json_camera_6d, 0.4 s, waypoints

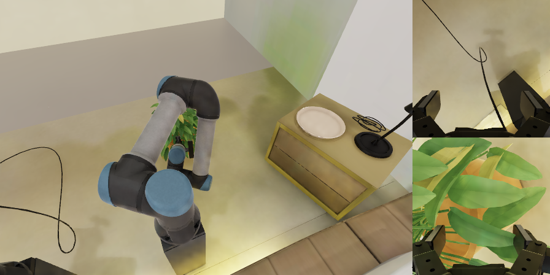R -156 53 1235, -8 -10 99, 8 99 10, 70. L -684 -7 547, 2 66 75, 95 22 -22, 85. Camera 1152, 0 -67 -74
{"right": {"position": [-0.156, 0.053, 1.235], "rotation": [0.993, -0.091, 0.072, 0.084, 0.991, 0.105], "gripper": 0.070}, "left": {"position": [-0.684, -0.007, 0.547], "rotation": [0.312, -0.720, 0.620, 0.950, 0.224, -0.218], "gripper": 0.085}}

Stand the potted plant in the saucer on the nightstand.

{"right": {"position": [-0.167, 0.052, 1.307], "rotation": [0.993, -0.091, 0.073, 0.083, 0.991, 0.103], "gripper": 0.071}, "left": {"position": [-0.684, -0.007, 0.547], "rotation": [0.312, -0.720, 0.620, 0.950, 0.224, -0.218], "gripper": 0.085}}
